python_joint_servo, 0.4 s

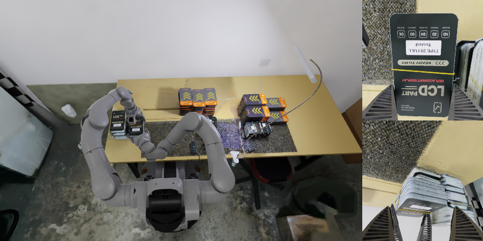R joints 18 7 -133 -114 -48 -35 59, 490 214 159, 70 36 -61, -46 89 0, 119. L joints -26 25 144 -62 16 -49 -28, 613 235 126, 15 0 -99, -4 100 0, 110. Camera -170 -43 1379, 53 -3 -85, -5 -100 1
right.servo_j([0.320, 0.119, -2.321, -1.989, -0.845, -0.618, 1.026])
right.gripper.move(0.119)
left.servo_j([-0.454, 0.434, 2.515, -1.089, 0.288, -0.858, -0.495])
left.gripper.move(0.110)

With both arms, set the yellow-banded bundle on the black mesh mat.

right.servo_j([0.293, 0.131, -2.331, -1.935, -0.841, -0.592, 0.996])
right.gripper.move(0.120)
left.gripper.move(0.070)
